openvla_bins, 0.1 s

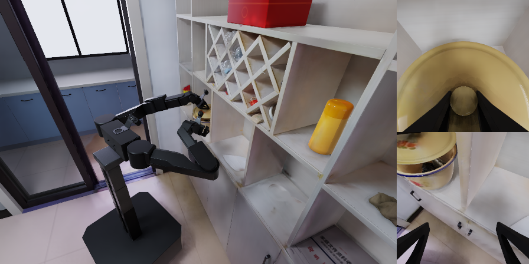R 25 -16 1254, 47 10 88, 82 33 -47, 89. L 68 -192 1489, 73 40 55, 30 54 -79, 32. Base. Camera 440, 0 -83 -56

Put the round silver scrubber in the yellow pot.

128 128 128 128 128 128 228 128 134 134 126 127 128 30 128 128 128
